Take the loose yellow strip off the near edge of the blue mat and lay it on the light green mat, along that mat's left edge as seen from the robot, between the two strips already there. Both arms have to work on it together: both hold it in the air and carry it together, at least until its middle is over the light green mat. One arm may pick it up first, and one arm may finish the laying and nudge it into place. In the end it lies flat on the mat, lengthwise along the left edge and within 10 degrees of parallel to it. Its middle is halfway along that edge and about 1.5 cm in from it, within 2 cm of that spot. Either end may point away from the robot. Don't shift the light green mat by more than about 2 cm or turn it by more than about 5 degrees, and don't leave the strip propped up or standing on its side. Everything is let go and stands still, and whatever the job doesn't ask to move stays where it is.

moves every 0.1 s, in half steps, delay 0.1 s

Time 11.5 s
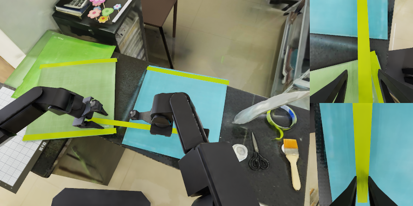C564 R498670307499600499517501599018e529600244 L445672316560579489482499402050e349632288

hold
L500496498502502500466
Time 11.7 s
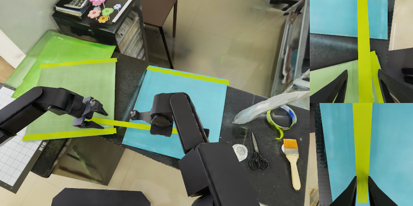C564 R498670307499600499517501599018e529600244 L445672316560579489482499402050e349632288

L500494496502502500466
L500496496500500500479
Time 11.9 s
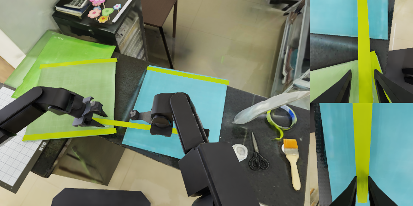C564 R498670307499600499517501598018e529600244 L445672316560579489482499402027e349632288

L500496496
R490500507500498500500 L490496499
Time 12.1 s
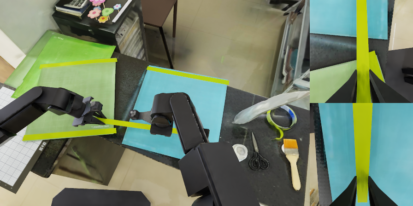C564 R498670307499600499518501598018e529600244 L445672316560579489482499402018e349632288

R481500511500496500500 L480494501500498498500
R461502524500492500500 L462496506502494500500
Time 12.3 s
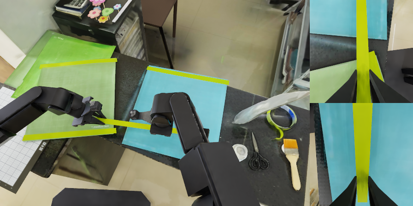C564 R498669307499600499517501598018e529599245 L445671316560579489482499402018e349632288

R448504531500490500500 L444500509500490500500
R434506538500488502500 L433500514500488500500
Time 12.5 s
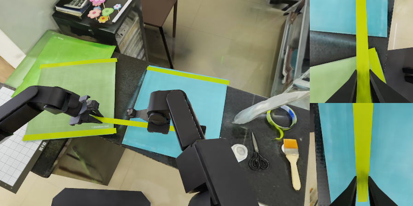C564 R495668310500600500514500599018e528600247 L441670318560579491484501401018e345632288

R432510538498488502500e469508560 L429504512498486500500
R446508531498492502500e475498552 L444504509498490498500
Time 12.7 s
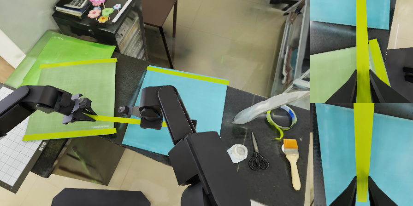C564 R489669313500600501510499599018e525602252 L435669319560580493488501401018e340633287

R448504533498490500500 L444504509500490498500
R440506533498490500500 L438504510498488500500
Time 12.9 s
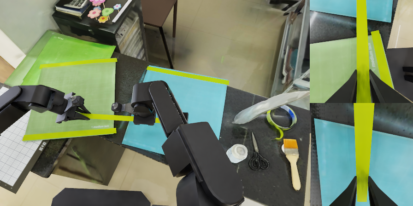C564 R484668316500600501507499600018e523601257 L430669321561579495491501400018e335633285

R444508531498490500500 L442506507498488500500
R442508531498490502500 L440508509500488500500
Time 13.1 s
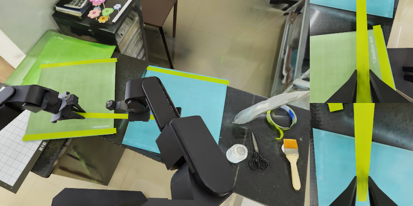C564 R478669320500600500504500600018e520602261 L424669322561579497495501400018e331634284

R438506536498490502500e463492558 L440506507498488498500
R444506531498492500500e467486554 L444506507498490500500
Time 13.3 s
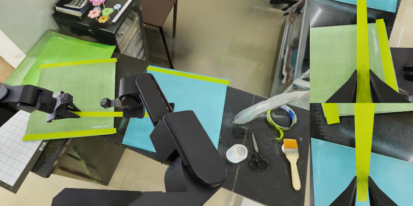C564 R474669322499600500500500600018e517603266 L420669323561579499498501400018e327634282

R444502535500490498500 L442506509500490500500
R440504535498490500500 L442506507498488498500
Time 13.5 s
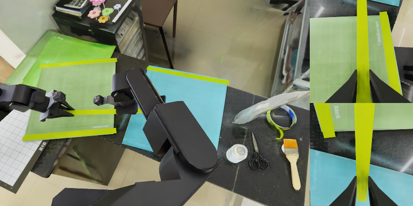C564 R468669326499600500497500600018e513601271 L414669325561579502501501400018e323634281

R444508529498490500500 L444510505498488500500
R442504533500490500500 L442508509498488500500
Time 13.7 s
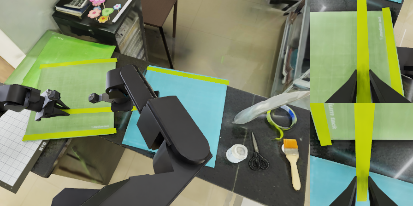C564 R463669329499600500494500600018e510602275 L409669326561579504505501400018e319634279

R446504531500490500500e455488547 L450506507498490498500
R444504531500492500500e453486549 L446508507498490500500
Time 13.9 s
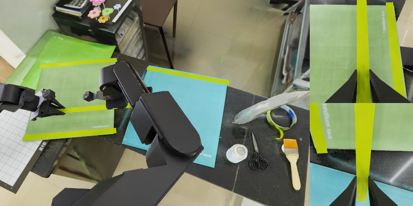C564 R459669331499600500491500600018e506602279 L405669327561579505508501400018e316633278

R463500520500494498500 L464508502498492500500
R471504516498496500500 L472508500
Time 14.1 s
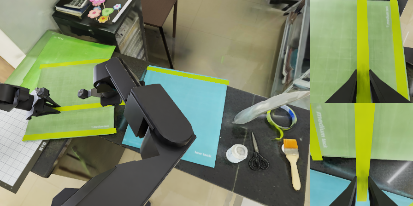C564 R454669334499600500488500599018e503600283 L400669329560579507510501401018e313633277

R473506514498494500500 L474510497498494500500
R467504518 L468510500498492500500
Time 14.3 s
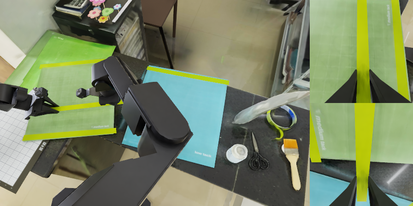C564 R453669335499600500487500599018e501600284 L400669329561579507511501401018e313633276

R469502516500496500500 L472510498498494500500
R477502513 L478510497
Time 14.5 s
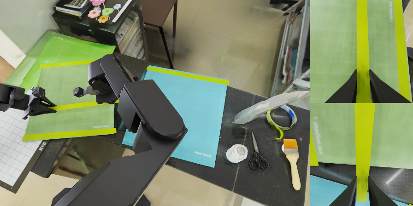C564 R450669337499600500486500599018e498600286 L397669330560579509513501401018e311632275

R482500509 L484510497
R482500509500496500500 L482510497498496500500
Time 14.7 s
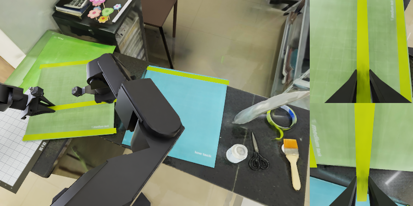C564 R449669337499600500485500599018e497600287 L395669330560579509514501401018e310632275

R479502511e481490517 L480510497
R475500511e477490519 L476512497
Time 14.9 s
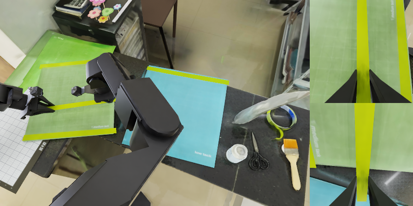C564 R448669338499600500484500599018e496600287 L395669330560579510514501401018e309632275

R479500511 L480510497498496500500
R484502507 L486510495
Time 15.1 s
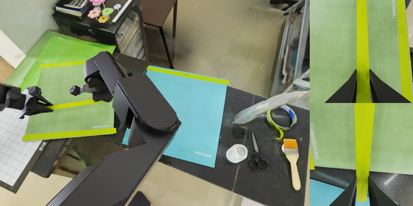C564 R447669339499600500484500599018e495599289 L393669331560579510515501401018e309632275

R488502503 L490512493
R492502502 L492512492
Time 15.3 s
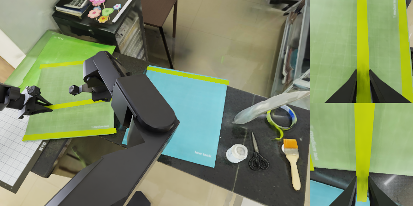C564 R446669339499600500483500599018e495599289 L393669331560579510515501401018e308632274

R490502503 L492512492
R490502503 L492512492
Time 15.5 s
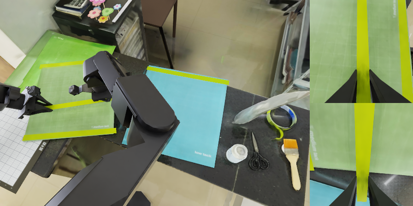C564 R446669339499600500483500599018e494599289 L393670331560579510515501401018e308632274

R490500503 L492510494
R492500502 L496506496
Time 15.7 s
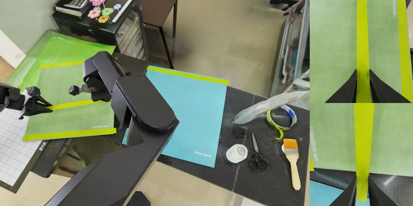C564 R446669339499600500483500599018e494599289 L393670331561579510516501401018e308632274

R496500502 L498504496
hold
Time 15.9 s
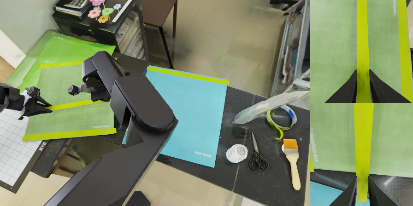C564 R445670339499600499483500599018e494599289 L392671330561579510516500401018e308632273

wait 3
R500498502500498500537 L502500498500500500492
R500496502500498500537 L502500500500500500492
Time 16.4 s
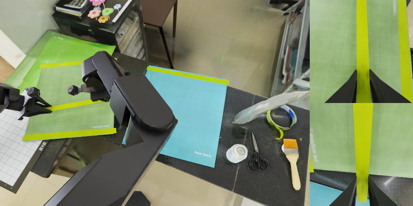C564 R445670339499600499483501599024e494599290 L392671330560579510516500401018e308632273

R498486502500500500525 L502498500500500500493
R496478500500500500506 L502496502
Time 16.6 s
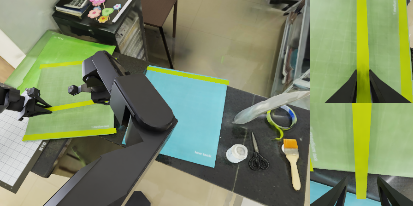C564 R445669339500600499483501599051e494598290 L392671330560579510516500401018e308633273

R502470498 L498496500500492500490
R508464494500500502500 L494496498500484500490
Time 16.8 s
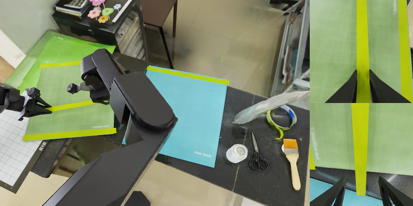C564 R445667340500600499483501599054e494597290 L391671330560580511518500402018e308633272

R535460486500510506500 L489498489502474498490
R567460480500520508500 L483500483500466498490
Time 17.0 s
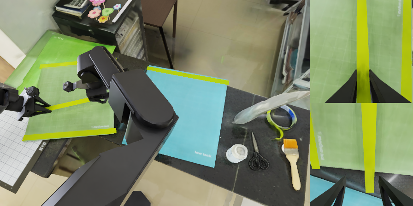C564 R443663339497600499484501599054e495596290 L391671331559580516526500403018e307634270

R563478484500514504500e556466471 L491496482500482498490
R555486483500514506500e552470467 L493492488502482500490
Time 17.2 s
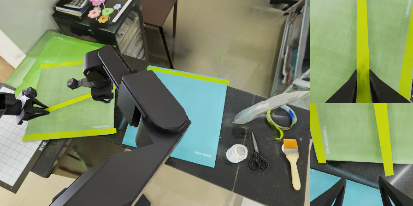C564 R450660337494600498492501600054e501593287 L389672328557579521537499407018e306637265

R553482477500518508500 L484492497502468500490
R543490474500512508500 L497494486502482496490
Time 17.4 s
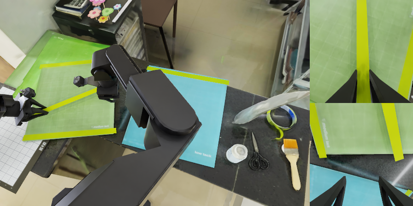C564 R454658337492600499497500600054e505590284 L386671329553580528546500411018e306639262

R565498472500518508500 L501502478500482498490
R558502469499522512500 L492494494502468500490
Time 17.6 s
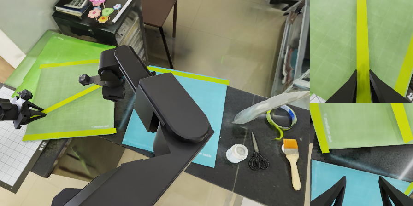C564 R460656336490599501503499600054e510589280 L385672328551580532553501415018e305641257

R542510466496514508500 L503492486500482496490
R546514469496512506500 L513494481500482494490
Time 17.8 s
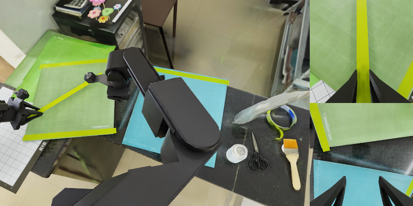C564 R464655334487599503509499600054e514589276 L382672327546581538562502421018e305643254

R534510472499514510500 L500490492502468496490
R525510475498510506500 L501494482500466494490
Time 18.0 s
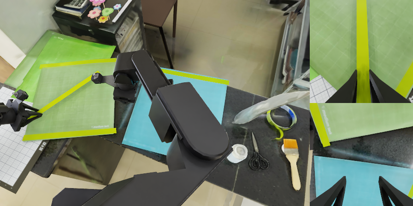C564 R467655333484599503514499599054e517588273 L380672327542580542569502428018e307645250

R521512477 L503496478500466494490
R503510484 L501494484502464494490
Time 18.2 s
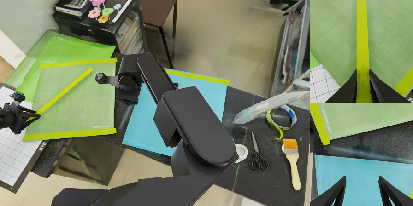C564 R470656332483599504517499599054e519588271 L378672325535580548578503438018e309648245

R497510486 L501494484502466494490
R497510486 L501496484500466494490
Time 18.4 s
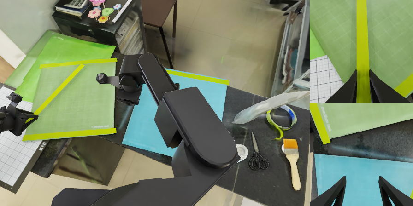C564 R471656332483599504517499598054e519588271 L377672324529580553586503449018e313650241

R499510486 L499496486500464494490
R499508488 L499498486500464494490
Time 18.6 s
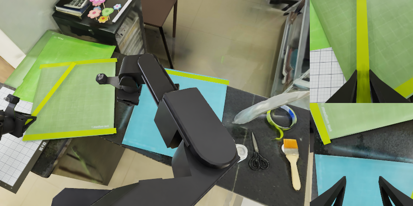C564 R470656332483598504517499599054e519588270 L375672323523580556591503458018e316652238

R502504494 L501502484498464494490
R504502498 L499506486498464494490
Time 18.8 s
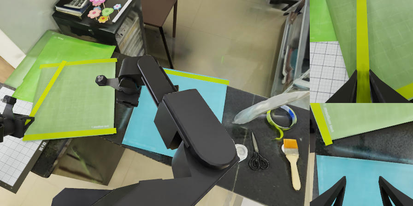C564 R470657331482598503517500599054e519589270 L373672322515579559596503471018e320655234

R506500498 L501506488498464494490
R504502498 L508506492498480496490
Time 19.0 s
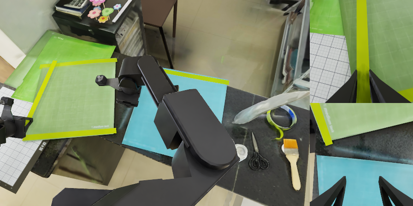C564 R470657331482598503517500599054e519589270 L371672321505579561599503488018e327657231

L512512493498484496490
L502516496498476498490
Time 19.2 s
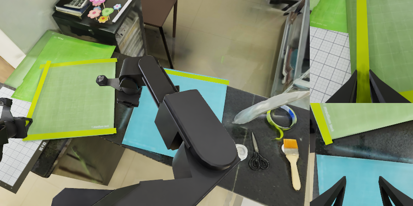C564 R470657330482598503517500599054e519589270 L372672320502579561600502494018e330658229

L514518493496486494490
L514522495494498496490
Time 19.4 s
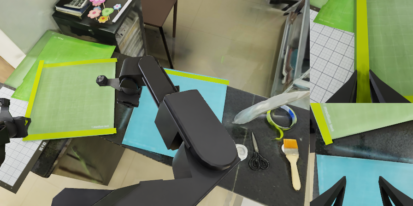C564 R470657330482598503517500599054e519589270 L371672320497578562600502503018e333658228

L504522498
L504526498
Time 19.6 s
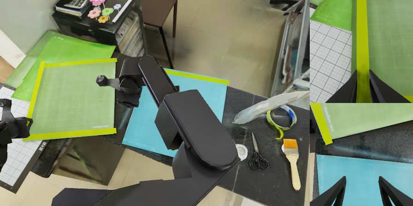C564 R470657330482598503517500599054e519589270 L371673320497578562600501504018e335659228

L504524496
L504518496
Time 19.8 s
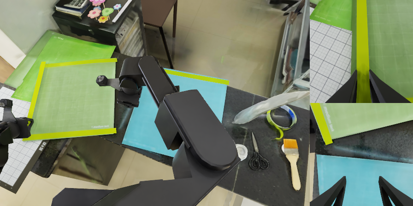C564 R470657330482598503517500599054e519589270 L371674320497578562600501503018e335659228

L504512498
L504510498
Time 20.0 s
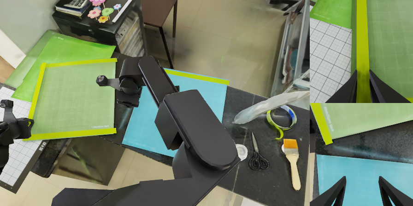C564 R470657330482598503517500599054e519589270 L371675320497579562600501504018e335659227

L504510498
L506510498
L504508498
L504504498
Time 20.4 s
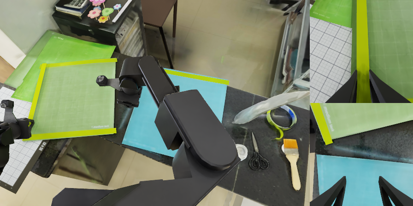C564 R470657330482598503517500599054e519589270 L371675320497579561600501504018e335659227

L506502500
L506502500
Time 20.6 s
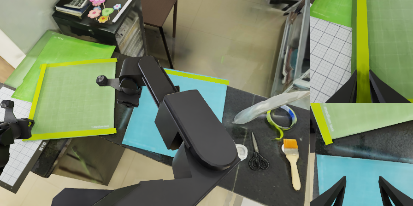C564 R470657330482598503517500599054e519589270 L371676320497579561600501504018e335659227

hold
hold
